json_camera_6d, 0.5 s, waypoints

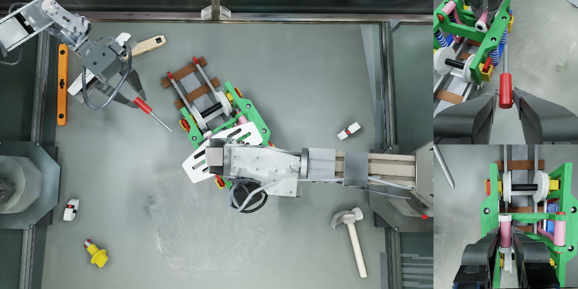R -7 -4 722, -14 -10 99, 86 -50 7, 14. L -161 -89 695, 56 60 58, -65 75 -14, 13. Camera 845, 1 -13 -99
{"right": {"position": [-0.007, -0.004, 0.722], "rotation": [-0.491, -0.858, -0.151, 0.861, -0.504, 0.069], "gripper": 0.014}, "left": {"position": [-0.161, -0.089, 0.695], "rotation": [0.517, 0.297, -0.803, -0.651, 0.745, -0.143], "gripper": 0.013}}

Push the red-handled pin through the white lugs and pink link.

{"right": {"position": [-0.007, -0.004, 0.722], "rotation": [-0.491, -0.858, -0.151, 0.861, -0.504, 0.069], "gripper": 0.000}, "left": {"position": [-0.088, -0.120, 0.729], "rotation": [0.270, 0.311, -0.911, -0.846, 0.528, -0.071], "gripper": 0.000}}
